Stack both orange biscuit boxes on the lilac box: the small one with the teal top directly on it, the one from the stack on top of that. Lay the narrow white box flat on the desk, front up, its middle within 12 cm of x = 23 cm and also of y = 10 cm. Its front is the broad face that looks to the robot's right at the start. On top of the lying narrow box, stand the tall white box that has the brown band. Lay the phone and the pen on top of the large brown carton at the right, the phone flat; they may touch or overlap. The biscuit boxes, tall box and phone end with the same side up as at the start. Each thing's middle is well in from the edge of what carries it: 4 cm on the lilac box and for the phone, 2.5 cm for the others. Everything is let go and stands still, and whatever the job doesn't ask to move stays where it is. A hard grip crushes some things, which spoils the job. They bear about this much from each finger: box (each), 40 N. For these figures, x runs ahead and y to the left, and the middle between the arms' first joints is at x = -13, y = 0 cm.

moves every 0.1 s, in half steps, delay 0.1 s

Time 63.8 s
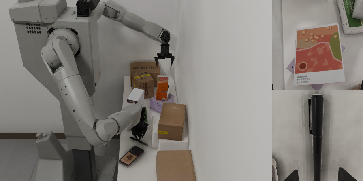C535 R506852628504600498555499584040e452763540 L547785733493577436401500510089e452710798

R498534500
R498520500500502500495
R498510500500502500495
R498504500500500500490
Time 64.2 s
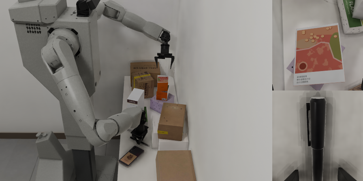C535 R506857627504600497555500583038e451764542 L547785733493577436401500510089e452710798

R498504504502500500490
R500504504502500500490
R503504508504500498490
R503504510504500498490
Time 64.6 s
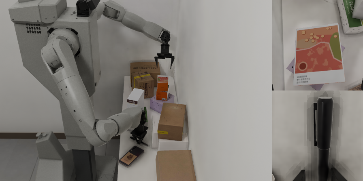C535 R505857626502600496555502583024e451764542 L547785733493577436401500510089e452710798

R503502510506500497490
R505502510506500497491
R505502512506500495492
R505502514506500495494
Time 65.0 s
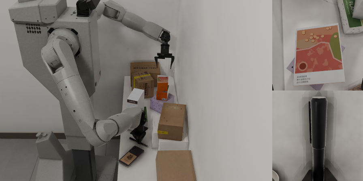C535 R505857626502600496555503583011e451764541 L547785733493577436401500510089e452710798

R503502510504500498495
R501502510504500498495
R501502510504500498495
R501488508502500500505
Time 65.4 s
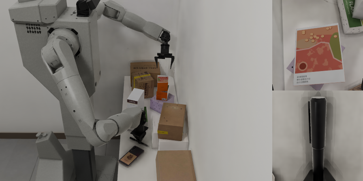C535 R506857627503600497555501583010e451764541 L547785733493577436401500510089e452710798

R501474508
R500460504
R500450496
R505448489
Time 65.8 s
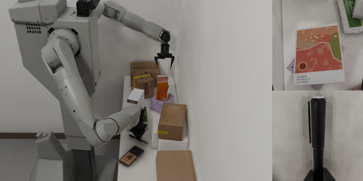C535 R504853630503600499554499584010e451764541 L547785733493577436401500510089e452710798

R507450485
R503470490
R501486490
R499496490e492502497
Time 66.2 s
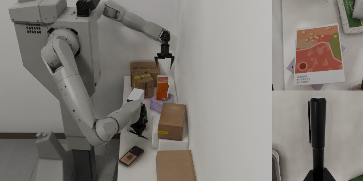C535 R505846630504600499555499584010e452762539 L547785733493577436401500510089e452710798

R499498490e492504499
R499498490
R493502493
R497500492
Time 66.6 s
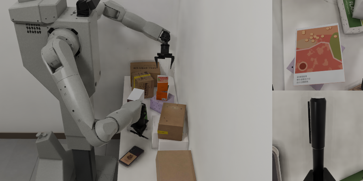C535 R506845629504600498555499583010e451762539 L547785733493577436401500510089e452710798

R502498496
hold
hold
hold
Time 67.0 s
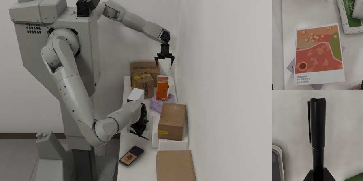C535 R506845628503600498555500583010e451762538 L547785733493577436401500510089e452710798

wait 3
R497474488
R494450477
R494430442
R497426414
R506438405
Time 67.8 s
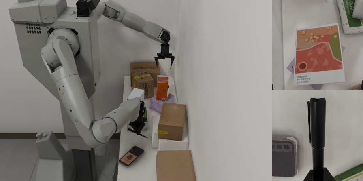C535 R503836623502600499555500584010e449758532 L547785733493577436401500510089e452710798

R513456412
R515464426
R509474455
R515474454
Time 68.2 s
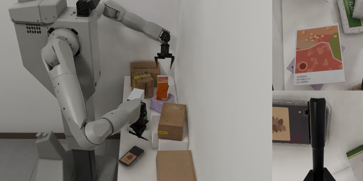C535 R505828607502600497555501583010e445749520 L547785733493577436401500510089e452710798

R525472447
R534466436
R529476447e483478476
R531480453e486484481
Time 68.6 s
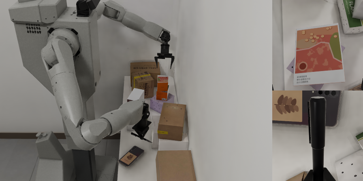C535 R509822597503600497555501583010e443744515 L547785733493577436401500510089e452710798

R531482453
R534482442
R529486451
R544480455
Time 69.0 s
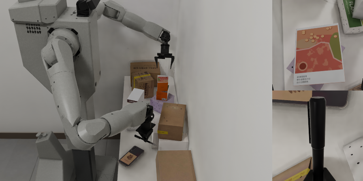C535 R515819588502600497555501584010e442741512 L547785733493577436401500510089e452710798

R546482455
R553482450
R544484459
R546486461
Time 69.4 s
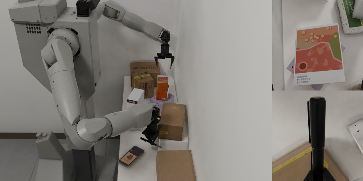C535 R523816580502600497555501584010e443738510 L547785733493577436401500510089e452710798

R550488461
R562488454
R547488467
R549488471
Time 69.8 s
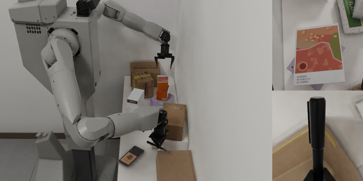C535 R532814571502600496555502583010e445736510 L547785733493577436401500510089e452710798

R555494470
R564496461
R549494471e515506511
R542502482e511510513
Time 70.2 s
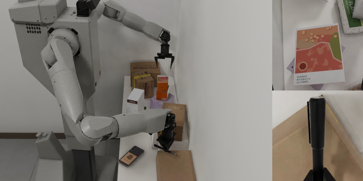C535 R541814564502600497555502583010e449735512 L547785733493577436401500510089e452710798

R533518487
R525530487
R523522490
R523512492
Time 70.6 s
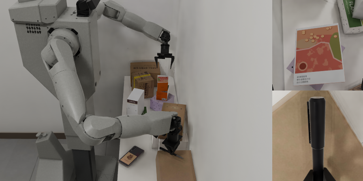C535 R547816561502600497555501583010e452737514 L547785733493577436401500510089e452710798

R516506496
R510506499
R506510501
R504514502
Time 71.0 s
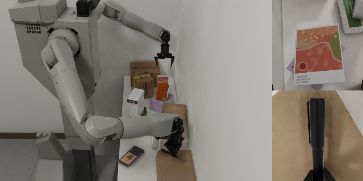C535 R550818560503600497556501583010e453738516 L547785733493577436401500510089e452710798

R502516502
R500516504
R500514504
R500508502502500498522
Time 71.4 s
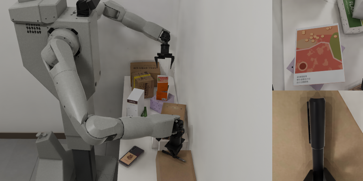C535 R551820560503600497556501583010e454739516 L547785733493577436401500510089e452710798

R500504502502500498522
R500500500500500500516
hold
hold
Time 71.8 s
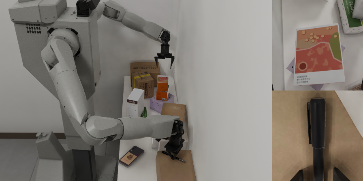C535 R550821560504600498555500583030e453739517 L547785733493577436401500510089e452710798

hold
hold
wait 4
R498478500
R498454500
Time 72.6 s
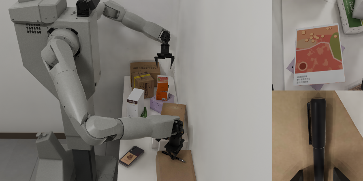C535 R550821560503600498555500583030e453739516 L547785733493577436401500510089e452710798

R489434507502510500500
R487424507502522500500
R468446517504530502540
R454472525504536502540
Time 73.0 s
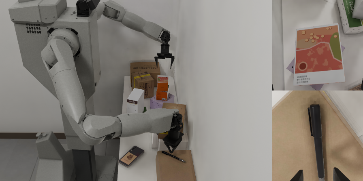C535 R548809562502600499563500577036e451736513 L547785733493577436401500510089e452710798

R443490528504538504540
R435504529503538506528
R437506529505538506516
R441502530504538504506
